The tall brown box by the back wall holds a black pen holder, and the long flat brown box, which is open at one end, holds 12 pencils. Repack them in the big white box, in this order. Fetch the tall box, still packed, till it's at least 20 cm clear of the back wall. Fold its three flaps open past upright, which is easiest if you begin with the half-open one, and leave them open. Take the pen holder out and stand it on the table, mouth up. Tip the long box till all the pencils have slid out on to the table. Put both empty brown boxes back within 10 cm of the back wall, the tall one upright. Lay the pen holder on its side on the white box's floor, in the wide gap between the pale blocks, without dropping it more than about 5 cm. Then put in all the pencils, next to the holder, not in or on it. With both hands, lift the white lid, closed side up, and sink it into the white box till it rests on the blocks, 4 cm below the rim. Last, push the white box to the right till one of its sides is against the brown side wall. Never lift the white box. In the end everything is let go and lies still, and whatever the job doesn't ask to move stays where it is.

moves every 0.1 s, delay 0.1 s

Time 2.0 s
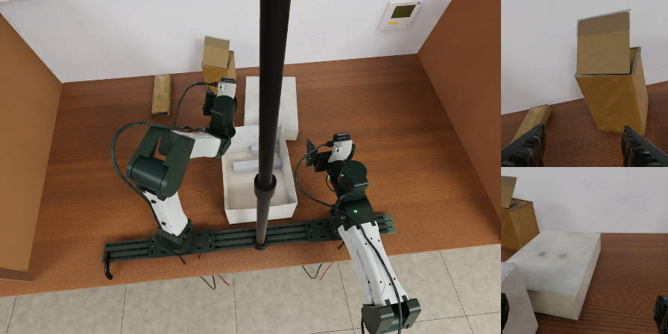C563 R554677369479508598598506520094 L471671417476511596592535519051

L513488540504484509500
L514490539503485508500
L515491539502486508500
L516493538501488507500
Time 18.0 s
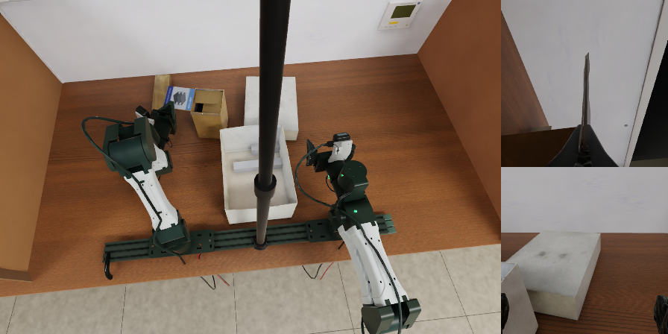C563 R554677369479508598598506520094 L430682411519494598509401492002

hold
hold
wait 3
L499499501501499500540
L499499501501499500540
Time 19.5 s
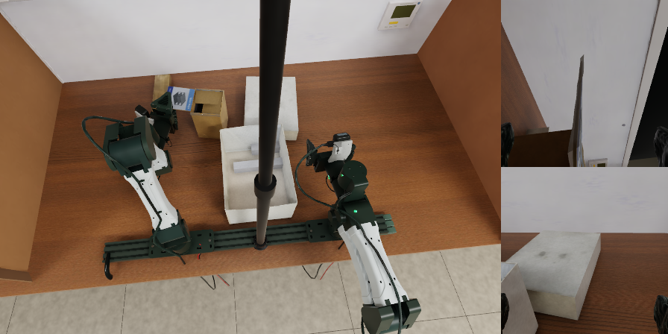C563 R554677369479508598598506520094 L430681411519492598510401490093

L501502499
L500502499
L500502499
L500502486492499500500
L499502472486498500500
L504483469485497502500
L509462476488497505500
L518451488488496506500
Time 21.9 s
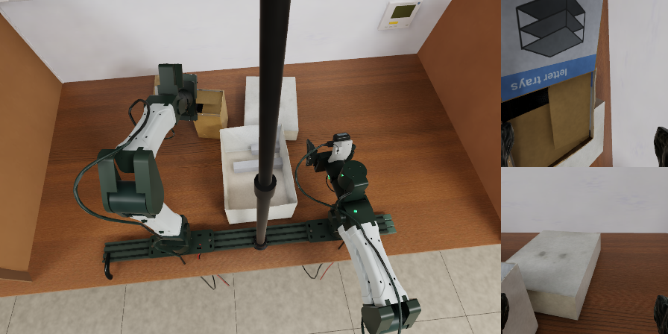C563 R554677369479508598598506520094 L451672410507566575507425565093

L505489505
L506489505
L506490505
L506490505
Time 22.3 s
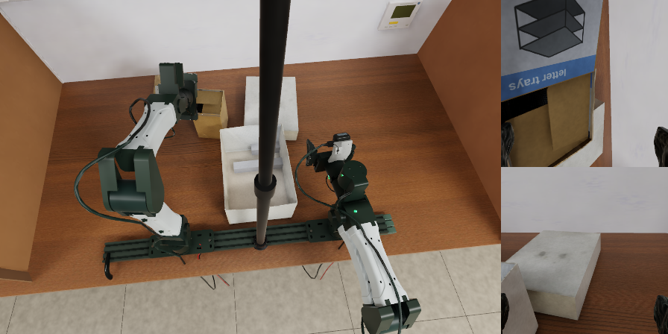C563 R554677369479508598598506520094 L451672410507566575506425566093

L505492504
L502495502
L501498501
hold
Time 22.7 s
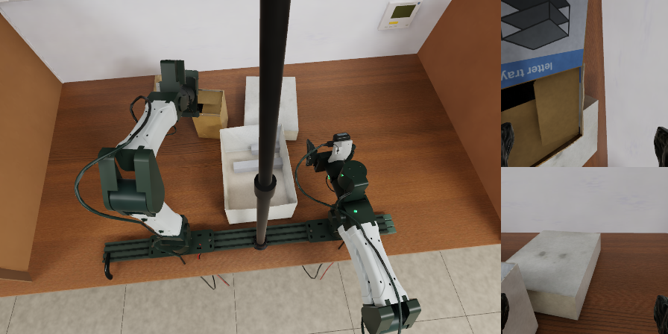C563 R554677369479508598598506520094 L452669411507564576506424564093

hold
L502510509
L502520517
L503527521
L503528519
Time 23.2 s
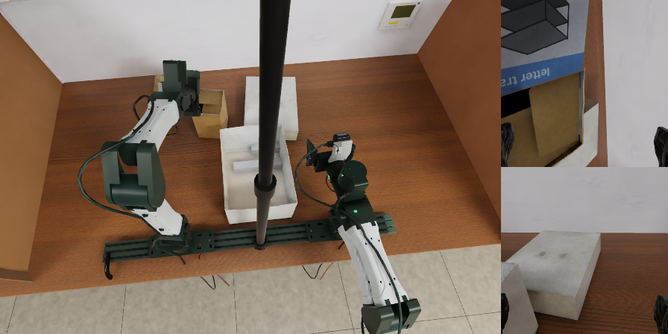C563 R554677369479508598598506520094 L453673415507565576505424564093

L503517520
L503509523
L503491520
L502477515
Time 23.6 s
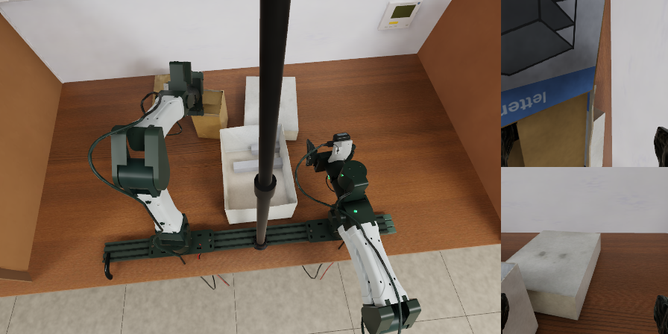C563 R554677369479508598598506520094 L454680421507566575506425566093

L503471513
L504470516
L506477521
L506484523
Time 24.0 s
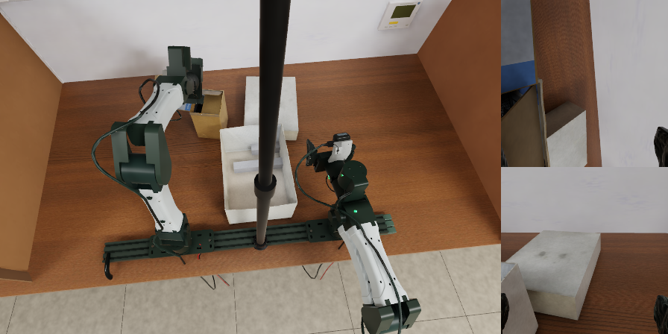C563 R554677369479508598598506520094 L454670427507565576506424564093

L506494526
L506501527
L506509527
L506514527
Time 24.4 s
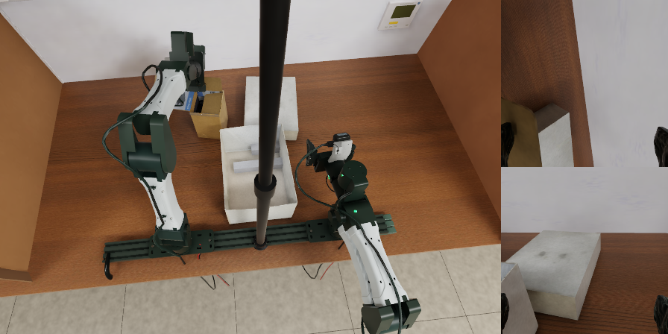C563 R554677369479508598598506520094 L456667436507564577506423564093

L503505519
L501495511
L498480497500506503500
L496471488501512505500
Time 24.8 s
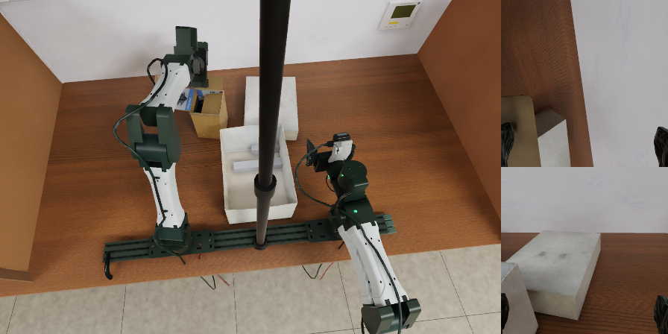C563 R554677369479508598598506520094 L457669442507566575506425566093

L498480479499519508500
L501481475501524510500
L500479476503526510500
L500482475502527511500
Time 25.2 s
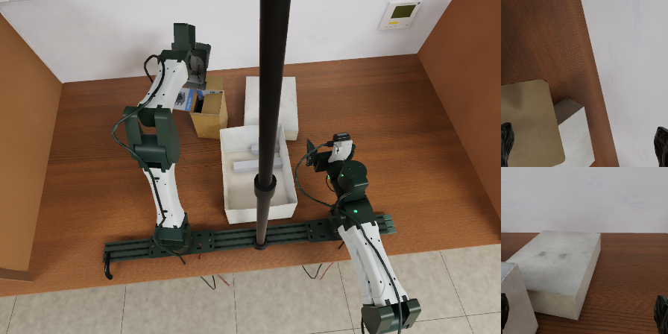C563 R554677369479508598598506520094 L459668437514571569522430568093

L501492474500528511500
L502497476500528511500
L502495478501528511500
L501494478501529511500
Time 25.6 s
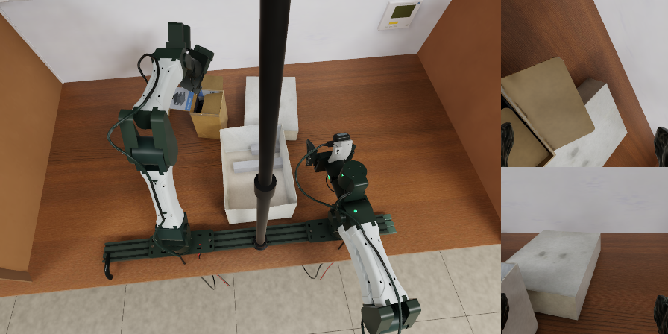C563 R554677369479508598598506520094 L461669430523576561545437563093

L501491480502529510500
L501488483504529510500
L501491484503529510500
L501496483502528510500
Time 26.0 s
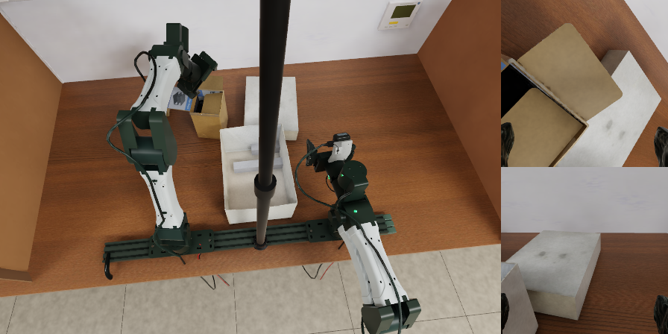C563 R554677369479508598598506520094 L463670423529582549567446551093

L501499486502528509500
L501505486500528510500
L501509487499528510500
L501511489499528510500
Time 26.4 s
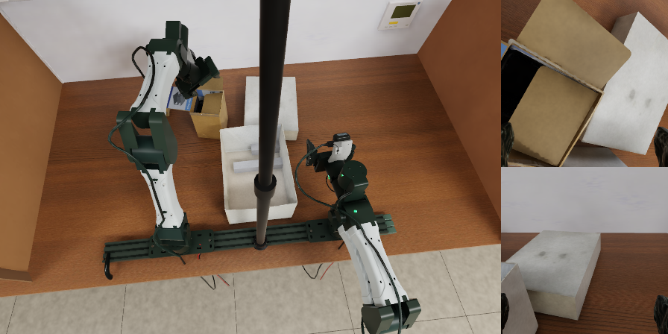C563 R554677369479508598598506520094 L464670416532587538583455533093

L500512493500528509500
L500512496500525507500
L500511498501522506500
L500510500501518505500
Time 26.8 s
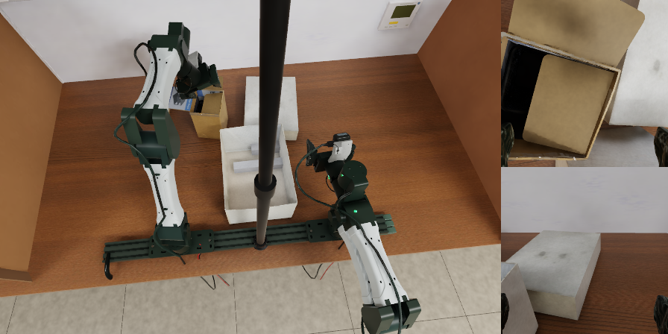C563 R554677369479508598598506520094 L464674413531591527592464514093

L500509500500517505500
L500510500500516505500
L500511501500515505500
L500509500500512504500
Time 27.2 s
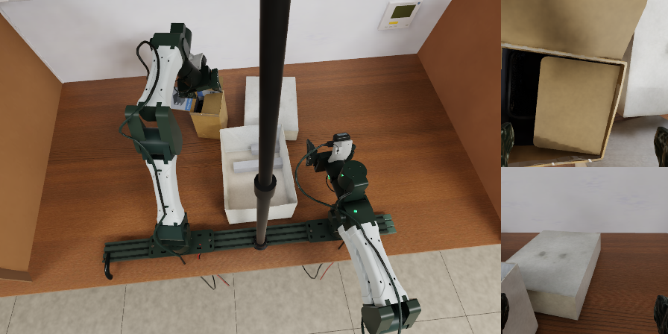C563 R554677369479508598598506520094 L464676413530593521595469501093

L501506500500509502500
L501503499500506501500
L501502500500504500500
L501503499500503500500
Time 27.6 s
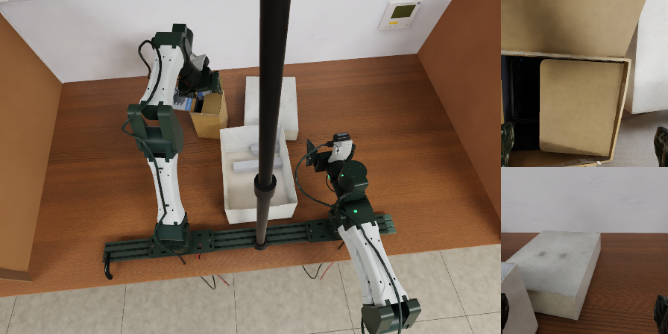C563 R554677369479508598598506520094 L463677413529594519596471494093

L501504499
L501504499
L501504499
L501504499
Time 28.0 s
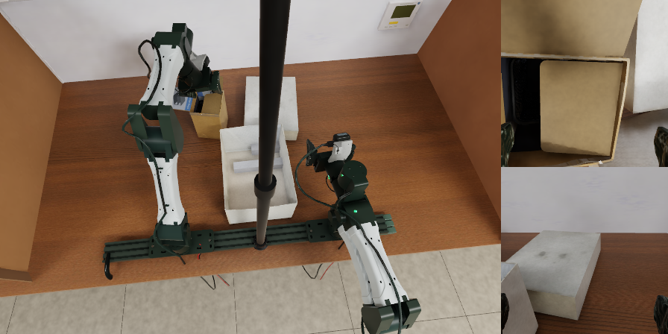C563 R554677369479508598598506520094 L463677413529594519596472492093

L501503499
L501502499
L501502499
L501502499
L501502499
L501502499
L501502499
hold
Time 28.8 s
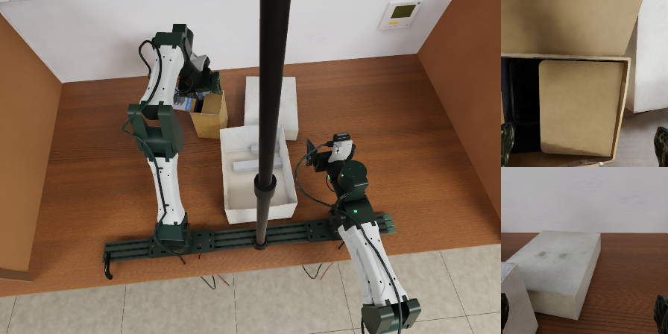C563 R554677369479508598598506520094 L464678413529594519596472492093

hold
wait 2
L503508498500501501500
L507516497500503502500
L508520495500502502500
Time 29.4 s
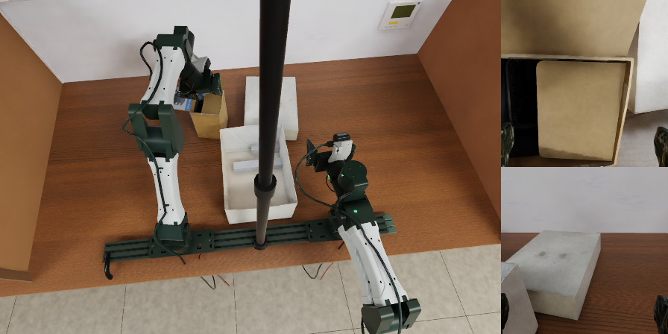C563 R554677369479508598598506520094 L464681413530594517595471491093

L507516497502501502500
L504513498503500502500
L502508499504499502500
L504493498504499496500
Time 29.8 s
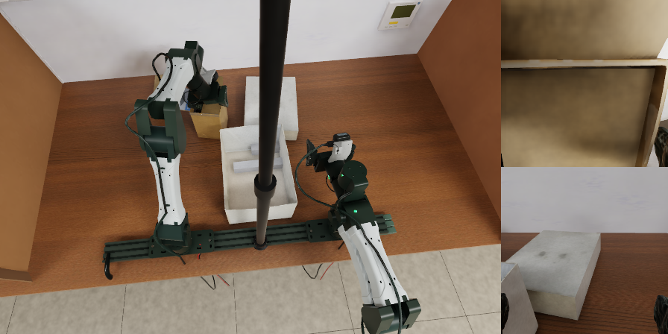C563 R554677369479508598598506520094 L468693412530595513595471489093

L506479498503499490500
L505465500503498485500
L503458502503498482500
L499454503503498479500
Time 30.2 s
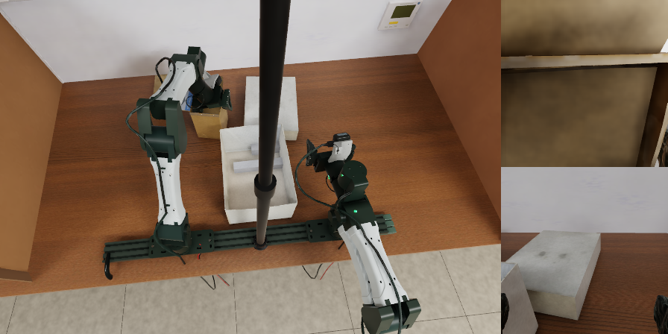C563 R554677369479508598598506520094 L472695410538592510592463489093

L497450507504497476500
L498451508504498473500
L499454507503499472500
L500457506503500472500
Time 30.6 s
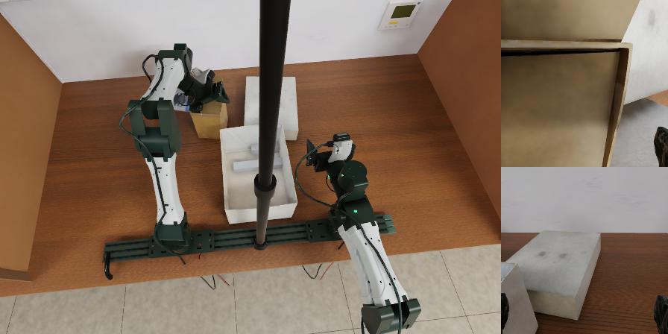C563 R554677369479508598598506520094 L471687410557582510582444494093

L501462506502501473500
L503466505503501480500
L505466505504500487500
L508462504505500493500
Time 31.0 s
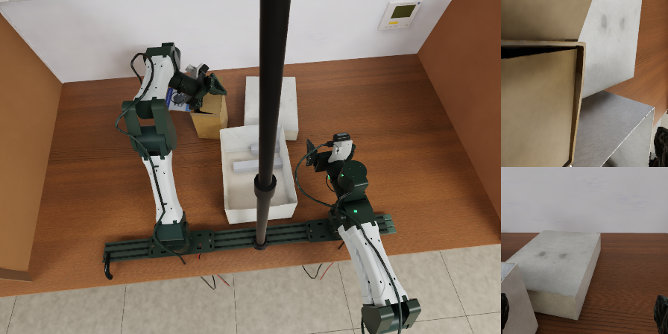C563 R554677369479508598598506520094 L472679410573567509568427496093

L510460503505500496500
L514463502505499497500
L521467500503499498500
L526472497
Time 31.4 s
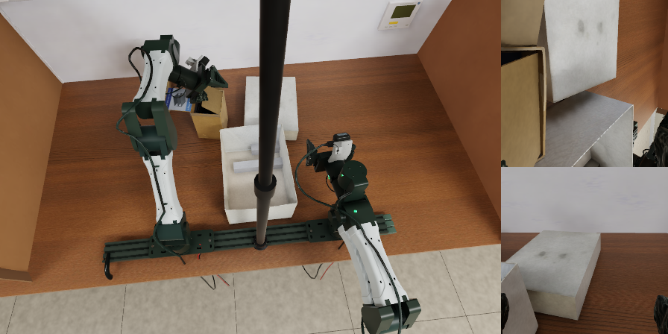C563 R554677369479508598598506520094 L475672411576565510565424494093

L528472497503499498500
L527477497504498498500
L526481495504498498500
L525486491502497499500
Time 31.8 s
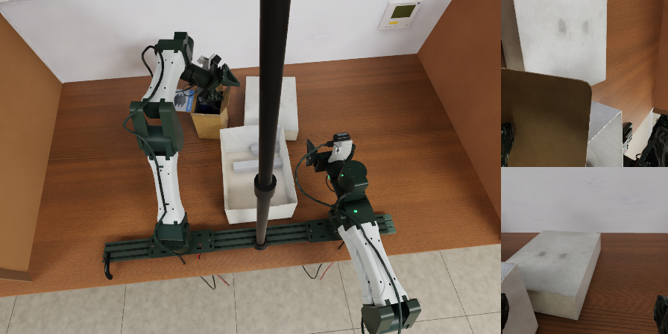C563 R554677369479508598598506520094 L485672411576564509564424493093

L524488491502497499500
L514476492502497501500
L504464494502497502500
L485462499506496510500
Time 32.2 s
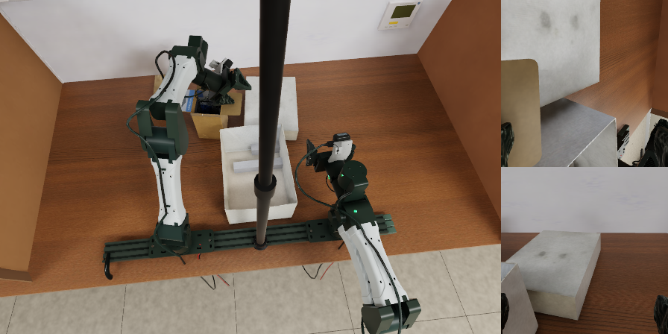C563 R554677369479508598598506520094 L493674409577564507564423495093

L473464505512497516500
L467478507514497522500
L464489509515498526500
L462494508514498528500
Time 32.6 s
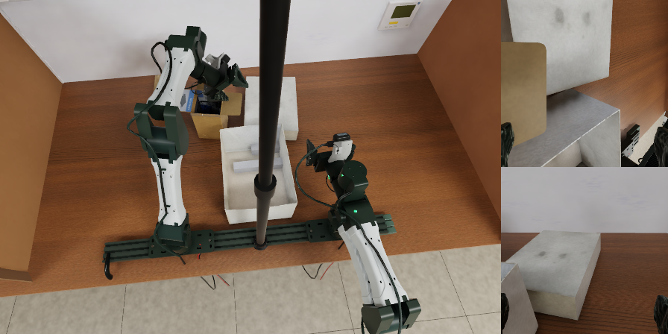C563 R554677369479508598598506520094 L488670408566574509575434495093

L461494508515499529500
L462494507514499529500
L463492506514499529500
L472486503512500522500
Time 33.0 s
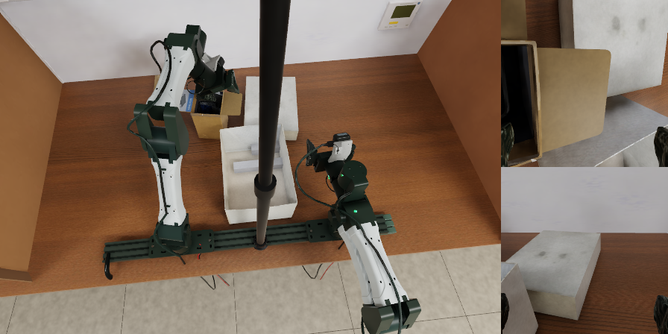C563 R554677369479508598598506520094 L479675410544589514590456492093

L474485501512500520500
L474484500511499519500
L475484500511499519500
L480482501510499514500
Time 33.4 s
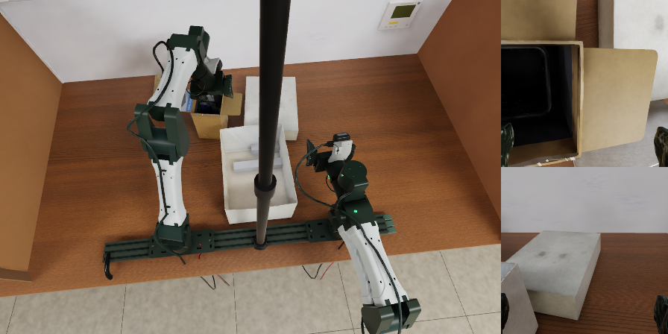C563 R554677369479508598598506520094 L473678410527595517596475490093

L482482501509500512500
L483481501509500511500
L483481501509500511500
L484480501510500512500
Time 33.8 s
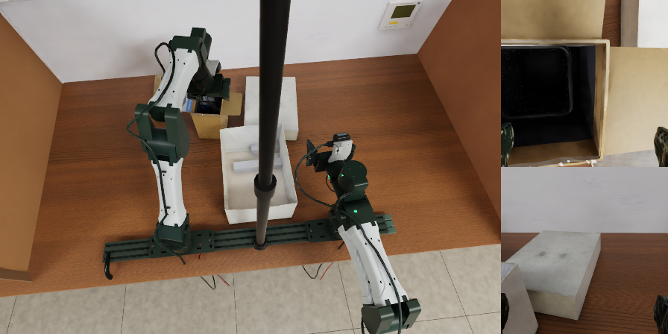C563 R554677369479508598598506520094 L469680410517597519598485489093

L484480501510499512500
L484480501509499511500
L486478501508499508500
L489477501508500506500
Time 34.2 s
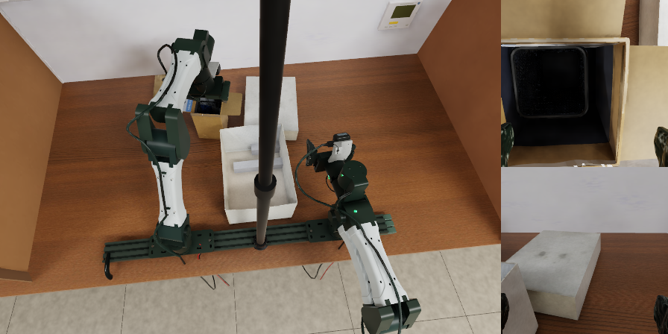C563 R554677369479508598598506520094 L467681410508598521599495489093

L491477501507500504500
L493477500507500503500
L494476500507500502500
L494477500507500502500
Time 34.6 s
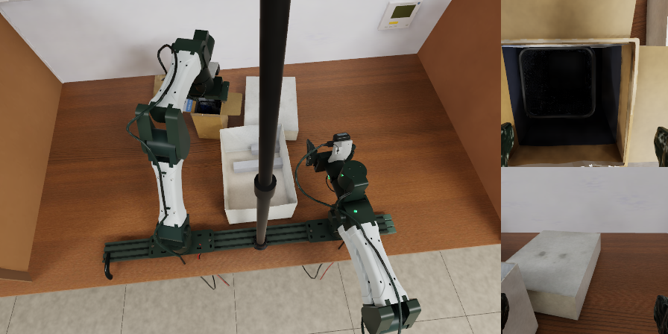C563 R554677369479508598598506520094 L466681410505598521599497489093

L495480500506500502500
L496487500504499501500
L498497501
L499502501
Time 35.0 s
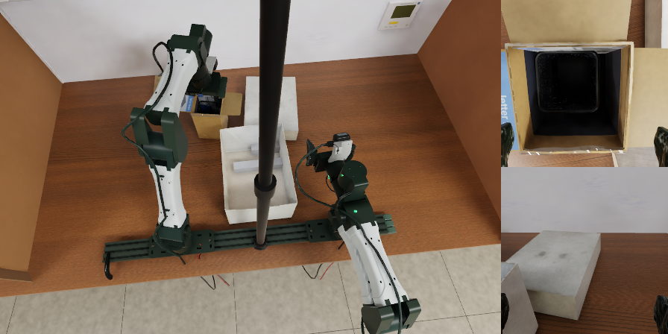C563 R554677369479508598598506520094 L464675410504596527599500488093

L500503500
L500503500
L500502500
hold
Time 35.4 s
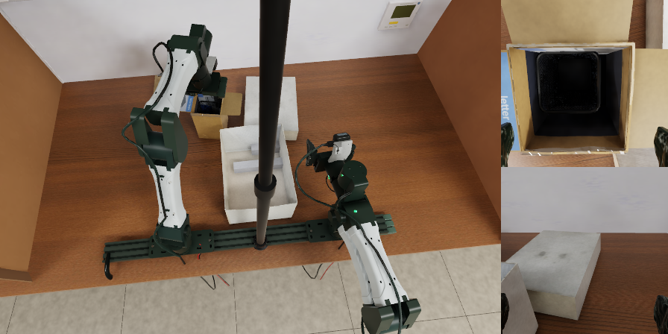C563 R554677369479508598598506520094 L464675410503596528599500489093

hold
hold
L502506501499500499460
L504510501498499498460
L505514501497499497460
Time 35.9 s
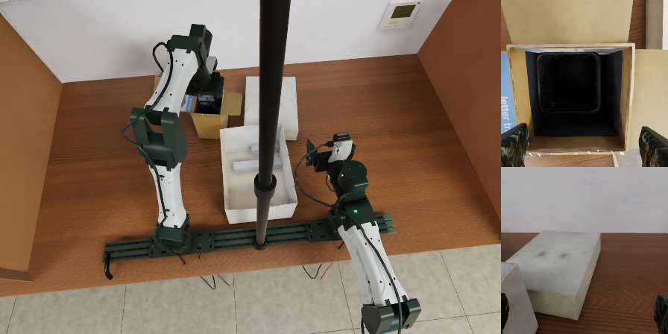C563 R554677369479508598598506520094 L464675410503596528599500489064

L506517500497498496460
L507519500496498496471
L508520499495498496491
L509519500496498495500
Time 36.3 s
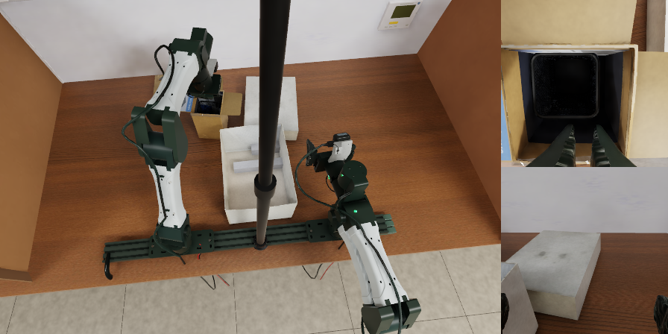C563 R554677369479508598598506520094 L465678411504596527599498490015

L510522500495498495500
L509531501495498496500
L509538505496499497500
L508543504494500498500
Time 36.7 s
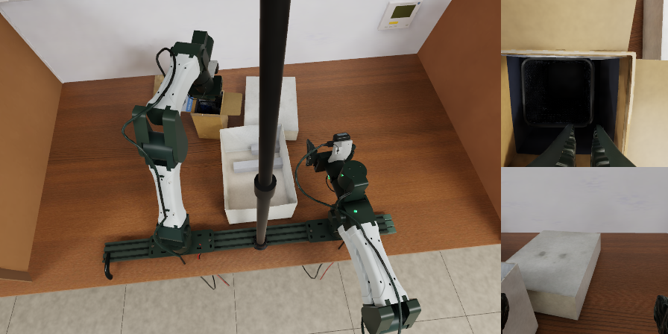C563 R554677369479508598598506520094 L466681412507596529600495491015

L508542503494500499500
L508538502494500499500
L507529500495500499500
L506526499495500499500
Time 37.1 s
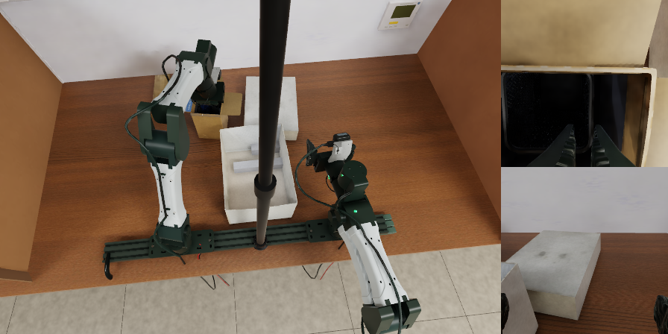C563 R554677369479508598598506520094 L467690414507596527600495491015

L505525500496500498500
L505526500496500499500
L505527499495500499500
L505526499495500499500
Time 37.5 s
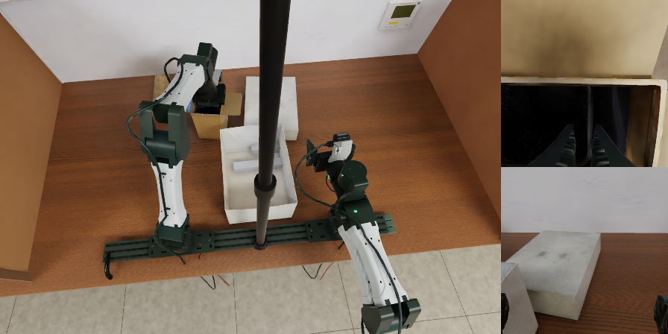C563 R554677369479508598598506520094 L467693415507596528599495491015

L505525499495500499500
L505525499495500499500
L505522498495500499500
L505520497495500499500
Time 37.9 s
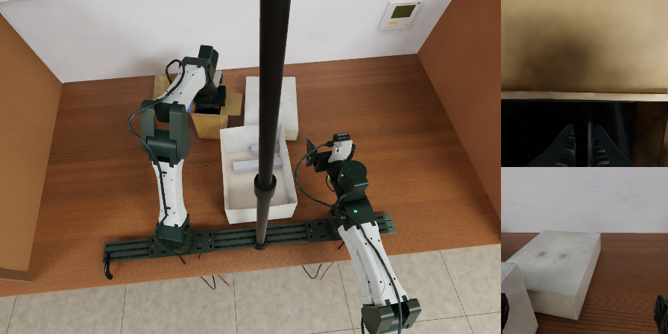C563 R554677369479508598598506520094 L468696416507596528600495491015

L505518497495500499500
L505517497495500499500
L504517497496500499500
L504513498496500499500
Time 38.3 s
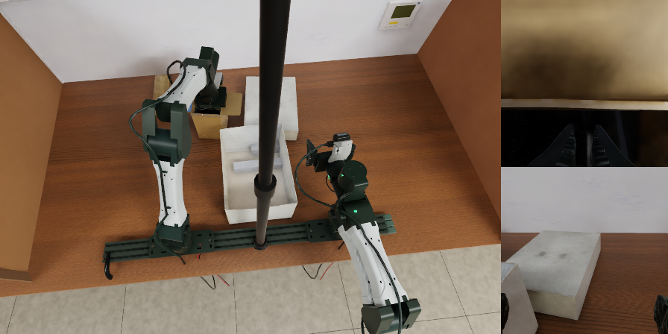C563 R554677369479508598598506520094 L468698415507596526599495491015

L503507498
L502502500
hold
L501498500
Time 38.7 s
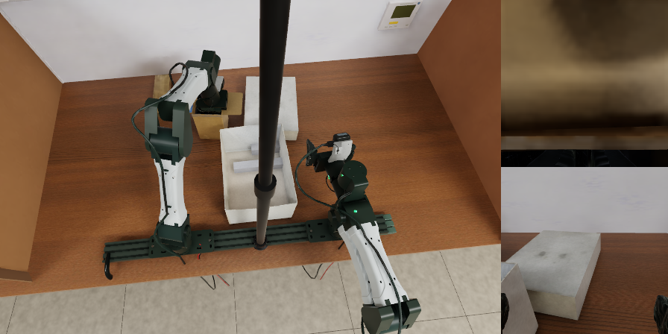C563 R554677369479508598598506520094 L469701415508597523599494492015

L501497501
L501497501
L501497501
L501497503
L500497503
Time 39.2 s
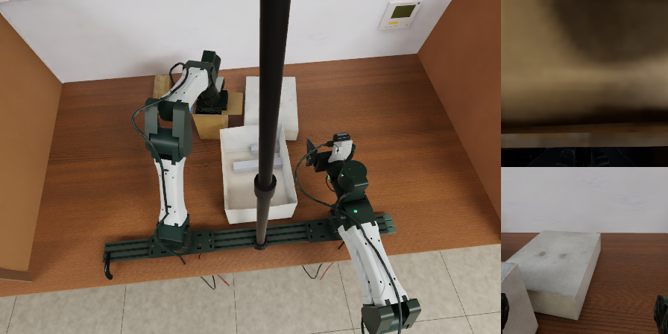C563 R554677369479508598598506520094 L469701414508597522599494492015

L500497502
L500498501
hold
hold
L499499500501500500486
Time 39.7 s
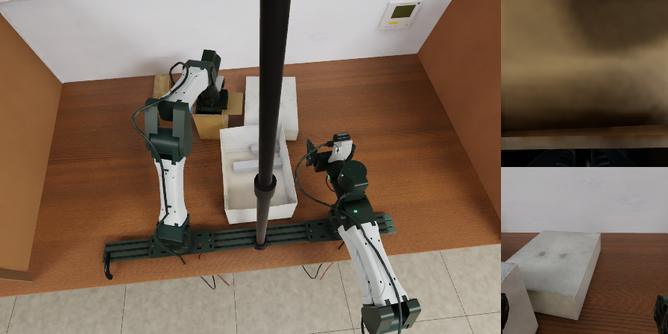C563 R554677369479508598598506520094 L469701415508597523599493492015

L499499500501500501486
hold
L499500500501500502500
hold
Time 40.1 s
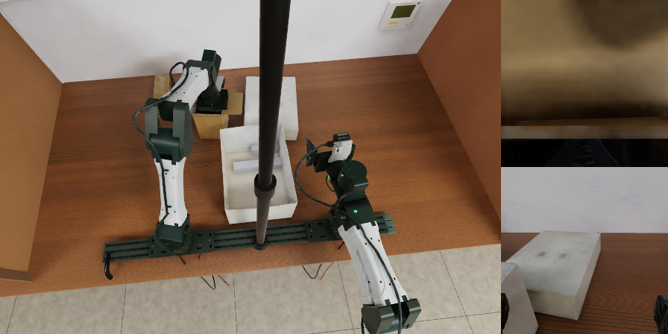C563 R554677369479508598598506520094 L469700415508597523599494492003

L499500500501500503498
L500488497501499504498
L501477494501499505498
L503466493503499505498
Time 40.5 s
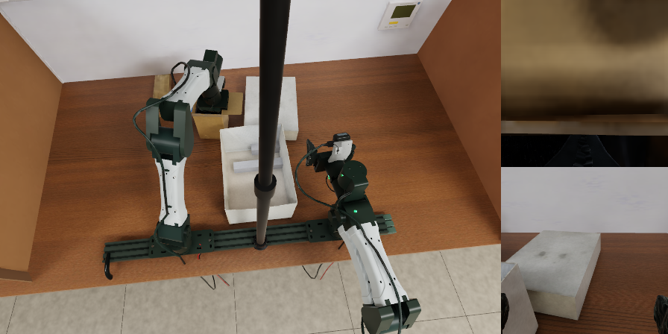C563 R554677369479508598598506520094 L469700414505597523600497492003

L504458494505499504498
L501445497510499503499
L497433499513499503499
L495425499517498502499
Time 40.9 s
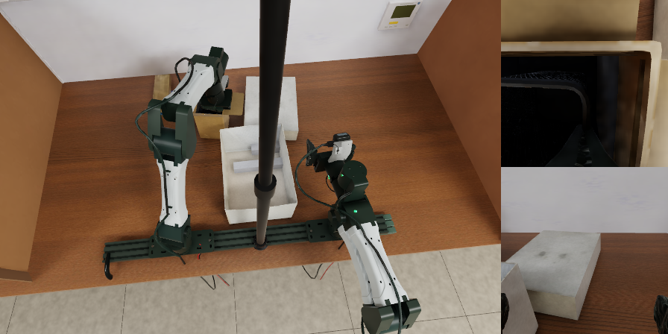C563 R554677369479508598598506520094 L471694410502598520600500490002

L495423498519498500499
L494423495519498500499
L493423493519499500499
L493423492519499500499
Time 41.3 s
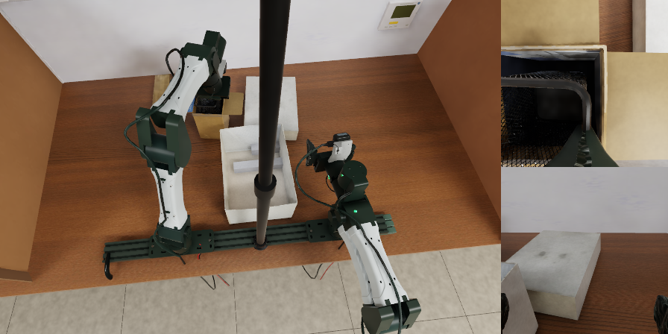C563 R554677369479508598598506520094 L472675410502594534600501490002

L493422491520499500499
L483434490516496502499
L472446488511494503499
L460463487506491506499
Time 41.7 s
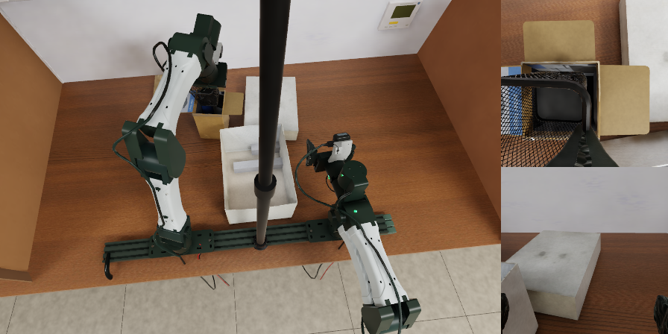C563 R554677369479508598598506520094 L471657407503588547600502491002

L453474488505490507499
L445479488505488508499
L443482485504488509499
L443487481502489510499
